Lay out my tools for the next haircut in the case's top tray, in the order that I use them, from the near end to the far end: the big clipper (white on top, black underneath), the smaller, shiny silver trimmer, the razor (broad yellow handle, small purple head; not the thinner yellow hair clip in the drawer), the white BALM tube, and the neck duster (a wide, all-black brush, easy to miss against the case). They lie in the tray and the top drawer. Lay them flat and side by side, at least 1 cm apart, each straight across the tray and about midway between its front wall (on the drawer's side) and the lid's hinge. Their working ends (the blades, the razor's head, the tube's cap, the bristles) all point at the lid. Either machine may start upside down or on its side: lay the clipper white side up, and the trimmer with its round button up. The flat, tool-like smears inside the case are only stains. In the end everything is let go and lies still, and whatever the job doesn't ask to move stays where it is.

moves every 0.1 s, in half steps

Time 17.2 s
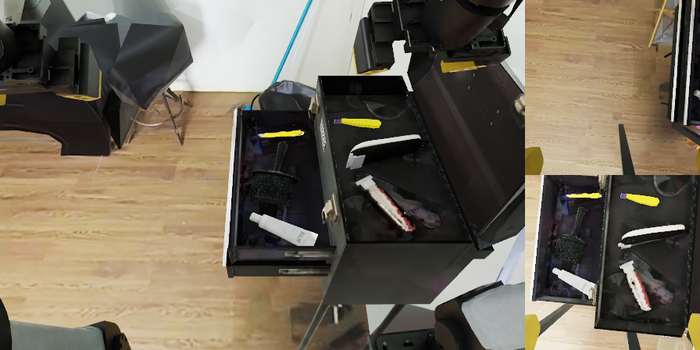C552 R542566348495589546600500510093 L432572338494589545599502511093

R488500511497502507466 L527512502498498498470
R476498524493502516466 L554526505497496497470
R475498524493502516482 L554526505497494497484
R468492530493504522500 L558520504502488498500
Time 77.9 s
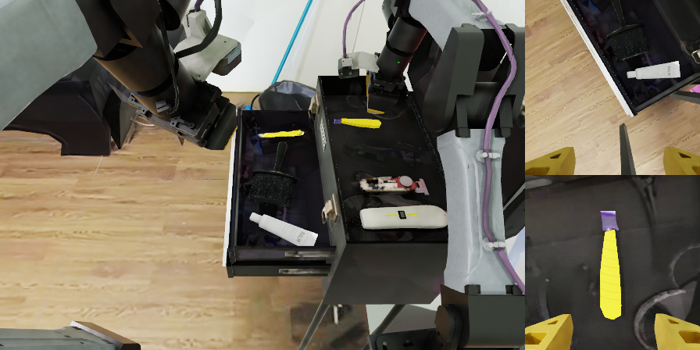C552 R556628404484599504514498599049 L476586338517590540589504454051

R497506497 L403478498498460500500
R496504499 L405472498502460498500
R496504499 L408466500503462497500
R496504499 L408466500503462497500
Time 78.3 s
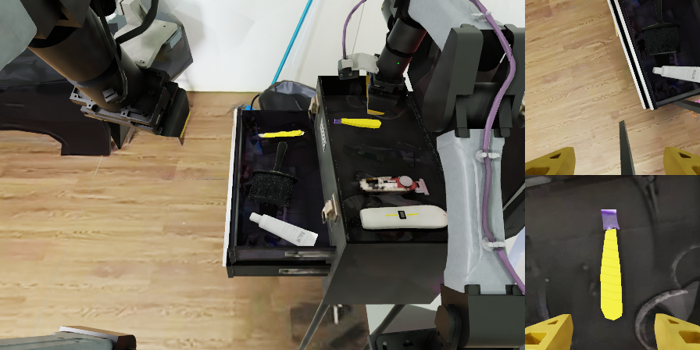C552 R556628404485599503514499599049 L460582338508590542596504474051

R496502499 L410466499503464497500
R496502499 L412468499502466498500
L418472497502470498500
L430476499501474496500
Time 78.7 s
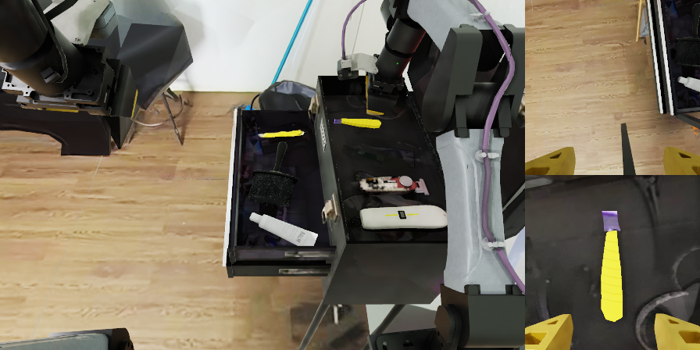C552 R556628404485599503514499599049 L445576338499589546600505494051

L446486504499480496500
L458494505497484495500
L465498510497488495500
L467500509497488495500
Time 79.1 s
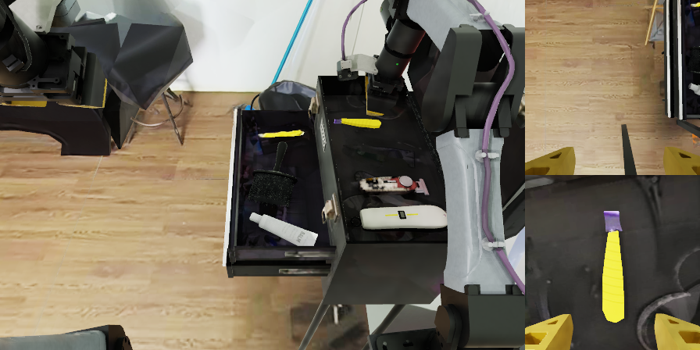C552 R556629404485599503514500599049 L438573337495589546600504503051

L472500510499490494500
L475502509499492494500
L480502511499494494500
L480502511499494494500
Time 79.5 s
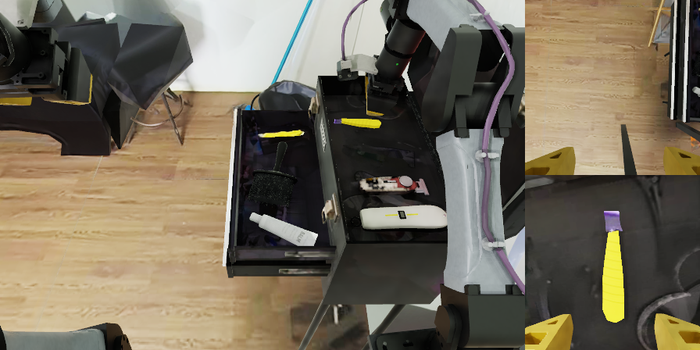C552 R556629404485599503514500599049 L434572337493589546600504507051

L480502511499492494500
L480502511499494496500
L486504511499496496500
L490506512
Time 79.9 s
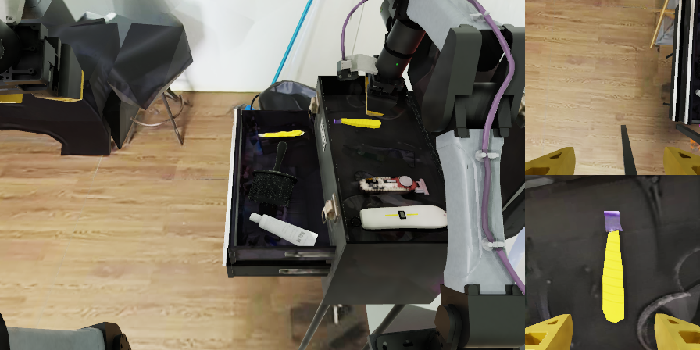C552 R556629404485599503514500599049 L432571337492589546599504510051

L494508511
L494508511
L494508511
L494506511
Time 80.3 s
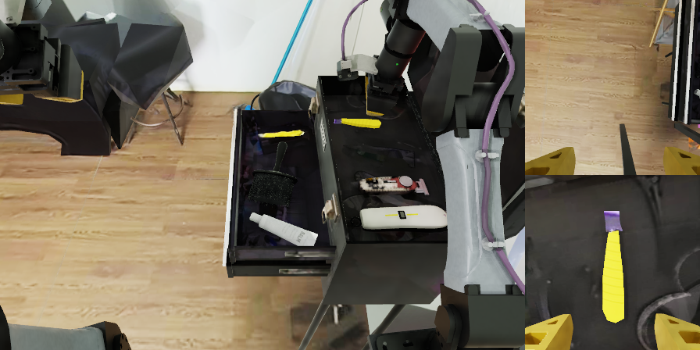C552 R556629404485599503514500599049 L432572338493589545599503510051

L496502509
L499498506
L499498504
L499498504
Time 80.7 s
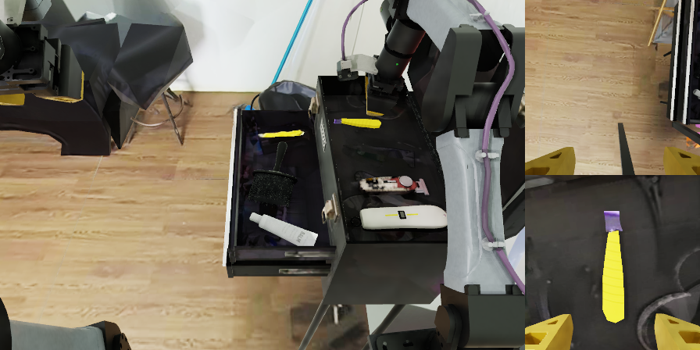C552 R556629404485599503514500599049 L432572338494589544599501510051

L499498504
L499498504
L499498504
L498498502
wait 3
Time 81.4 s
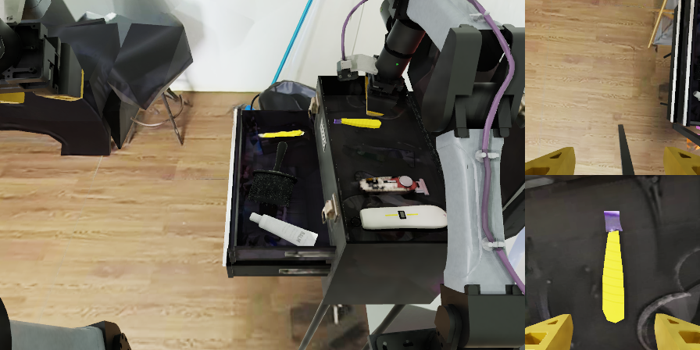C552 R556629404485599503514500599049 L432572339494589545599502510051

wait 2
R497526505
R493554508500504500500
R494566510
R493560514
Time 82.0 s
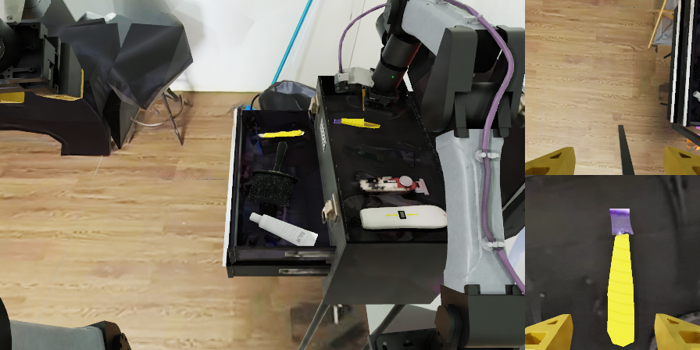C552 R556637403484599500515503599049 L432572339494589545599502510051

R495542515508502500500
R496534509508502500500
R498514511508502500500
R500500500500500500500
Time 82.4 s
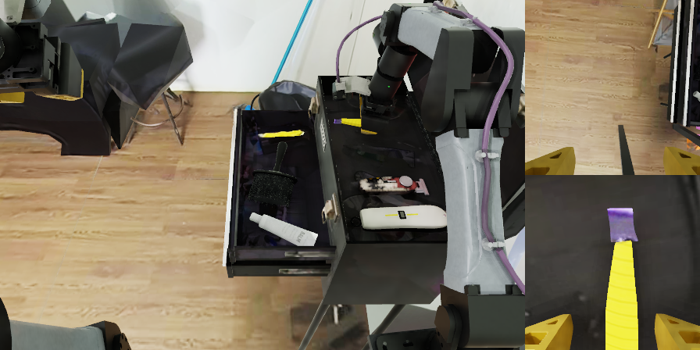C552 R555641402484599500515503599049 L432572339494589545599502510051

R500500500
hold
hold
R499498506
R498498511
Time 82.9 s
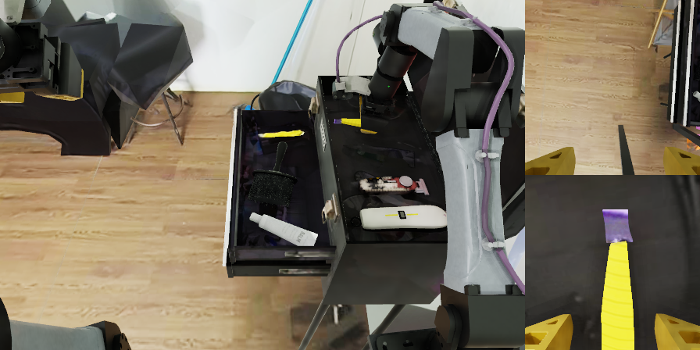C552 R555641404484599501515501599049 L432572339494589545599502510051

R497498505
R499498494
R497498488494500499495
R498498490496500499495
